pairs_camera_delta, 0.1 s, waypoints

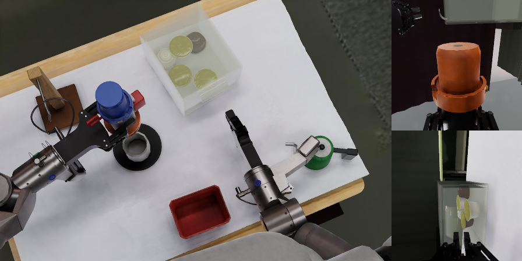R 76 -32 1181, -39 -83 40, 9 39 92, 7. L -144 -34 1026, 79 -59 15, -61 -76 21, 48. Camera 1214, 0 -26 -97

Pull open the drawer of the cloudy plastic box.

R: position x=+1 y=+0 z=-6 rotation rx=+1.2 ry=-0.2 rz=+0.5 grip=+1 | L: position x=+0 y=+0 z=+0 rotation rx=-0.3 ry=-0.3 rz=-0.3 grip=-14
